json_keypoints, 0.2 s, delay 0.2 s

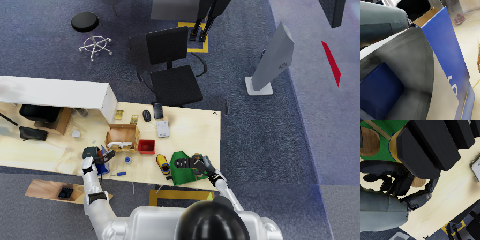R 347 -57 162, 5 85 -52, 100 -1 9, 55, tips 23 88 132, 2 164 142, -23 94 76, -48 99 82, -69 120 74. L 437 567 63, 12 3 -99, -95 -29 -12, 68, tips 19 -58 75, 12 -161 143, -18 -101 65, -33 -120 76, -54 -128 64. Camera 46 55 1357, 45 -2 -89, -1 -100 2
{"right": {"points": [341.3, -159.2, 224.5, 309.8, -56.7, 158.8, 384.7, -57.1, 165.4], "thumb": [23.3, 87.9, 131.5], "index": [2.1, 164.3, 141.9], "middle": [-22.6, 93.7, 76.0], "ring": [-47.5, 98.5, 82.2], "little": [-69.0, 120.2, 73.9]}, "left": {"points": [422.7, 563.3, 182.0, 395.3, 554.0, 57.6, 478.7, 579.2, 68.3], "thumb": [19.2, -58.1, 75.1], "index": [11.6, -161.0, 142.8], "middle": [-17.9, -101.4, 65.3], "ring": [-32.9, -119.9, 75.7], "little": [-54.1, -128.0, 63.9]}}

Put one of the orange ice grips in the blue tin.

{"right": {"points": [341.6, -159.5, 224.6, 335.0, -57.1, 161.2, 360.0, -57.2, 163.4], "thumb": [23.4, 87.2, 131.6], "ring": [-47.5, 98.5, 82.1]}, "left": {"points": [424.0, 562.0, 182.2, 395.9, 552.6, 57.6, 481.1, 577.9, 68.6], "thumb": [19.2, -57.7, 74.7], "index": [11.6, -160.9, 142.8]}}
